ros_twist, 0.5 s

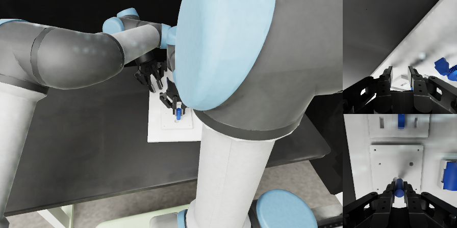R 444 -147 68, -1 0 -100, -19 -98 0, 14. L 627 -98 28, -53 -24 -81, 41 -91 0, 27. Camera -111 2 703, 65 -14 -75, -22 -98 0

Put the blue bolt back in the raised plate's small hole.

right_twist: {linear: {x: 0.017, y: -0.025, z: 0.002}, angular: {x: 0.00, y: 0.00, z: 0.00}}
right_gripper: {position: 0.000}
left_twist: {linear: {x: 0.000, y: 0.000, z: 0.000}, angular: {x: 0.00, y: 0.00, z: 0.00}}
left_gripper: {position: 0.027}
